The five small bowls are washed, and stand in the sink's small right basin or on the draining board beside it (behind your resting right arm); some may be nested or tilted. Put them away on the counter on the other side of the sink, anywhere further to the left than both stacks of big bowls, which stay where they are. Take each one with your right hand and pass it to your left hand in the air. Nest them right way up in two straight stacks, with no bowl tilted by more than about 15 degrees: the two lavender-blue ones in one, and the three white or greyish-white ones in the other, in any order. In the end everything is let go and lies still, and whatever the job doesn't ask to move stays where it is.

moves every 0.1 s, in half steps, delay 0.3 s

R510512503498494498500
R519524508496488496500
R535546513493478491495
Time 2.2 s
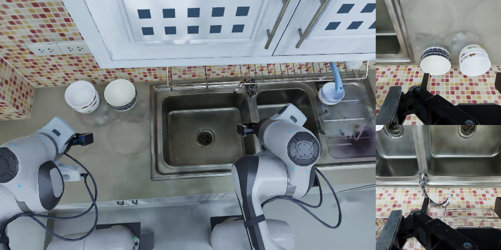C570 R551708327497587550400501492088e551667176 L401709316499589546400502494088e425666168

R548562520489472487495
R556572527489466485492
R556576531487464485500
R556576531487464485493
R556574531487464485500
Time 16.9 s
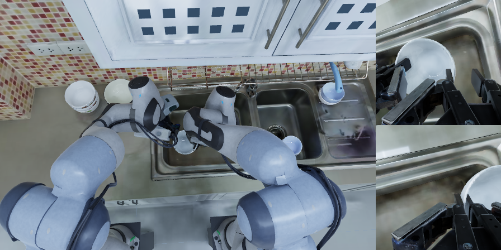C570 R502776324474592471404479519008e546642254 L475766332522595476405527518032e428643249

R502500500 L500502502502504500500
R500500500 L502504502504506500500
L506508504508510501500
L507512509510512501500
L511522511512514503500
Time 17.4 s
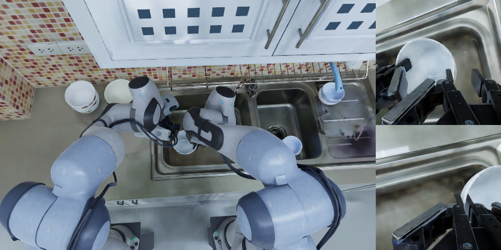C570 R501776324473592471404478518008e546642254 L475766332522595476406527519032e428643249

L511530509512514503500
L510540505510510503500
L508548499510506505500
L504546496508504505500
L503542494506502504500
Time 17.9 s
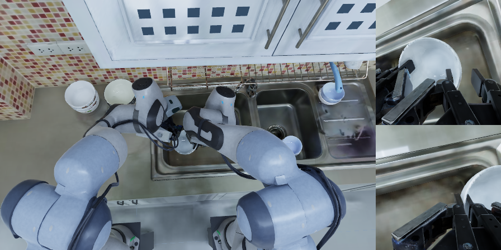C570 R501776324473592471404478518008e546642254 L478767333521595478408527527032e429643250

L500530496506502503500
L498522498
L496514498506500503468
L496508498506500503468
L496506498506500503469
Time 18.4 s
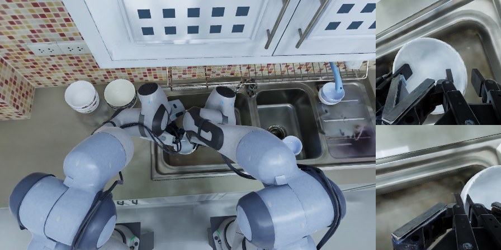C570 R501776324473592471404478518008e546642254 L480774332520596478408526529032e430644253

L496506498506500503486
L498502496504500500492
L498502496504500500492
L499502494504500500492
L499500494
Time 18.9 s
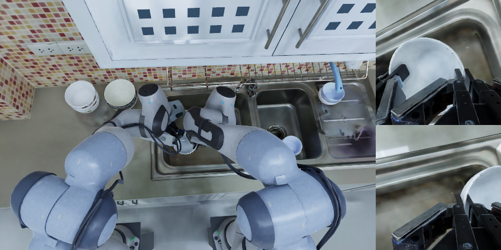C570 R501776325473592471404478518008e546642254 L479775332520596479408525529008e431645254

L499498494
L497496494
L497494494
R498498500500500502524 L497494494
R498498500500500502524 L497494494
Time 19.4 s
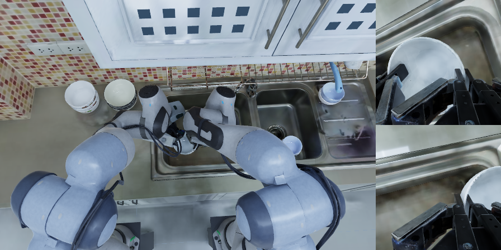C570 R502776324474592471404478518008e546642254 L480776333520596481408525530007e431645254

R498498500500500502524 L497494494
R500498500500500500512 L496492498
L496492506
L495494508
L497496508
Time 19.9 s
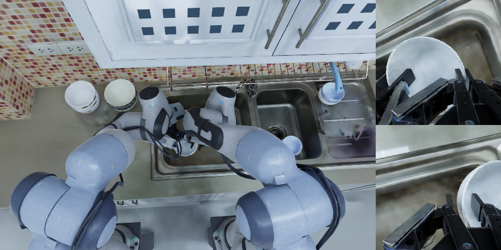C570 R501776325473592471404478519032e546642254 L480776331519596480408525530007e431644253

L497500506
L500502504
hold
hold
R502484500 L502508502
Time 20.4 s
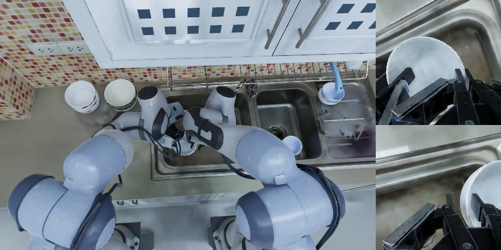C570 R501776325473592471404478519032e547642254 L479775331520596481408525530007e430644252

R504468502 L504514502
R509440507 L504520502
R515416507 L504526502
R512428503 L504526502
R528436500500496502500 L506528503
R543452496500490500500 L508528505
R549462494500488496500 L507526507
R547476494500486496500 L501524506
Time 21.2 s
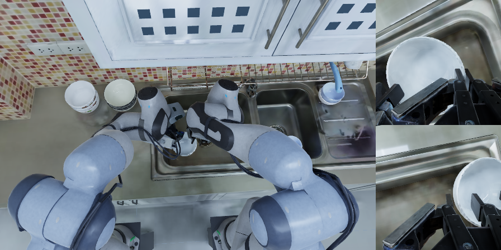C570 R502767327473592472404477517032e553642251 L479776331519596481408524530007e430644252

R541488491500484496500 L496522506
R537498491500484496500 L492520503
R535502491500484496500 L490520505
R533502493500486496500 L488518505
R535502493500488496500 L488516505
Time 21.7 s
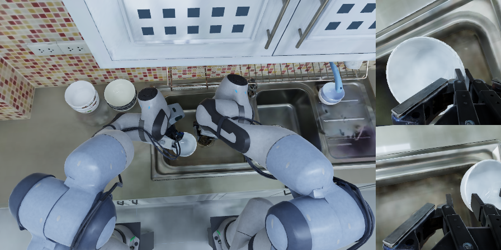C570 R509762328474592471404476511032e561642248 L478777331519596480408524530007e430644253

R535502493500488496500 L488514503
R535502491500488496500 L488512503
R527500490498490498500 L492512503
R519500490498494498500 L496510504
R515498491 L498510504
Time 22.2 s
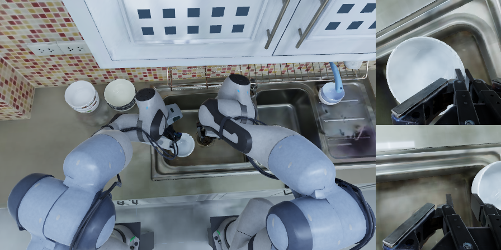C570 R513762328476593471403476504032e561642248 L476778330519596480408524529007e430644253

R513498491 L498510504
R513498491 L498510504
R513498491 L500508502
R511498493 L502506502
R506498495 L504504502
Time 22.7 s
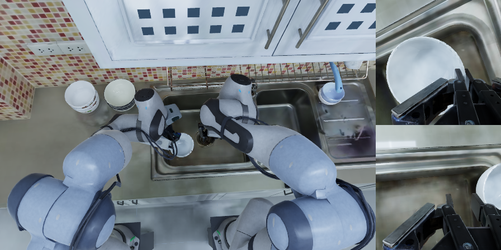C570 R515763328477593471403476503032e561642248 L475778330519596480408524530007e430644253

R504498496 L504504502
L504504502
L504504500
L504504500
L502504500
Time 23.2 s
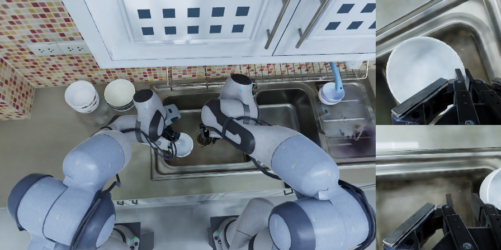C570 R516762327478593470403477501032e562642247 L475779331520596481408525530007e430644253

L502502502
hold
hold
hold
hold
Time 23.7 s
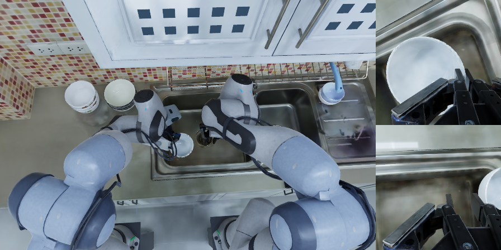C570 R516762327478593470403477501032e563642247 L475780330519596481408525530007e430644253

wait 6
R526510500504488500500 L470500493
R554520501506476501500 L441500487
R576528499508466501500 L415500481
R589534498508462503500 L398498471
R590536500508460505500 L393492465500500502493
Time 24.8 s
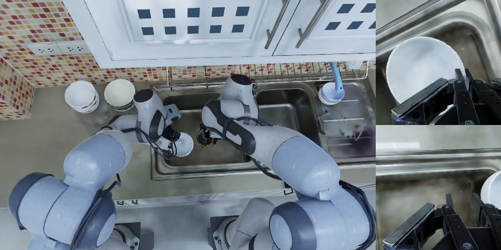C570 R518763327480593469402478499032e563642247 L474779331520596481408525530007e430644254

R588538500508460505500 L393484459
R586540503508458505500 L393478455
R586542503510458503500 L394476453
R588544508510458501505 L392476453
R591544510508458501505e466496521 L390476452502502504493
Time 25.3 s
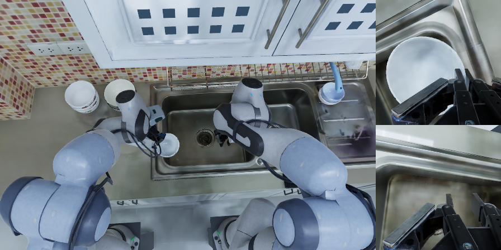C570 R534769325486594469405479476032e565643247 L458782331520596481407525528007e426644253

R593546512506458499505e451494530 L392478453
R599546517506458497500 L394478451
R603546521507456493500 L396480451
R602544525507456493500 L396480451
R600542529507456493500 L396480451
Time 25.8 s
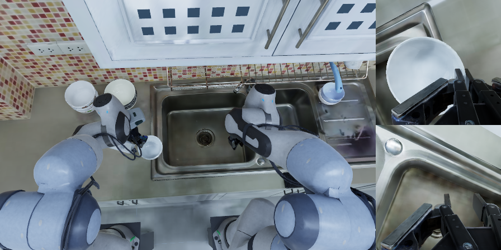C570 R549776325490595471415477453037e564643248 L439782327520596482407525528007e422642248

R600538533505456490500 L398480453502502502493
R609536537505456484500e325522595 L400480453
R617534540506454480500e355534598 L402480451
R613536542503456484500 L402480451
R607536543503458490500 L404482452
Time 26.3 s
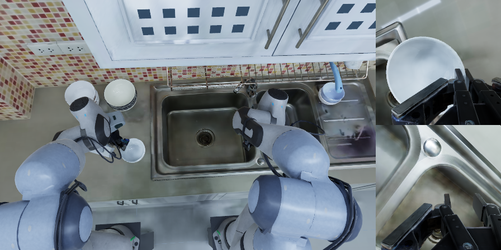C570 R565784327493596474430477432037e551643256 L420782324520596482407524528007e418642245

R605536545503458494500 L406482454
R602536547502458496500 L406482454502502504493
R598540547504458496500 L407480456
R596542546504458498500e497546582 L407480458
R594548546502458498500 L407478462
